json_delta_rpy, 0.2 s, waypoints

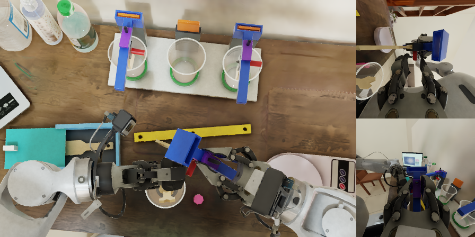R 290 -35 261, 30 94 17, 95 -30 0, 19. L 261 2 216, 21 -98 1, -1 1 100, 25. Camera 227 -1 1007, 16 2 -99, 14 -99 0

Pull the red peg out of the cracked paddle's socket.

{"right": {"position": {"x": 0.4, "y": 0.1, "z": 0.2}, "rotation": {"roll": 0.0, "pitch": 0.1, "yaw": 0.0}, "grip": 0.00}, "left": {"position": {"x": 1.2, "y": -8.8, "z": 0.4}, "rotation": {"roll": 0.1, "pitch": 0.0, "yaw": 0.5}, "grip": 0.00}}
